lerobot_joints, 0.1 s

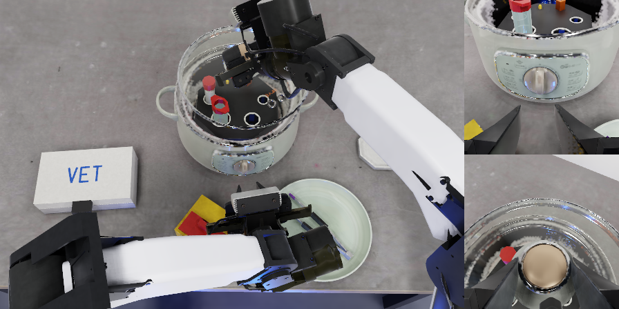R joints 34 112 107 -34 0 0, 467 6 225, 63 41 -66, 54 -84 -1, 45. L joints -71 113 76 -40 -64 -75, 275 -10 102, 86 22 -46, 23 -97 -3, 29. Camera -1 5 754, 47 2 -88, 4 -100 0
{"right_j1.pos": 34.4, "right_j2.pos": 111.9, "right_j3.pos": 107.1, "right_j4.pos": -34.2, "right_j5.pos": 0.3, "right_j6.pos": 0.2, "right_grip.pos": 51, "left_j1.pos": -70.8, "left_j2.pos": 113.2, "left_j3.pos": 75.7, "left_j4.pos": -40.3, "left_j5.pos": -63.8, "left_j6.pos": -75.2, "left_grip.pos": 33}

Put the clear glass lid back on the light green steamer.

{"right_j1.pos": 35.2, "right_j2.pos": 110.7, "right_j3.pos": 105.0, "right_j4.pos": -29.3, "right_j5.pos": 0.7, "right_j6.pos": 0.1, "right_grip.pos": 0, "left_j1.pos": -70.3, "left_j2.pos": 115.3, "left_j3.pos": 77.0, "left_j4.pos": -40.8, "left_j5.pos": -66.4, "left_j6.pos": -77.5, "left_grip.pos": 34}
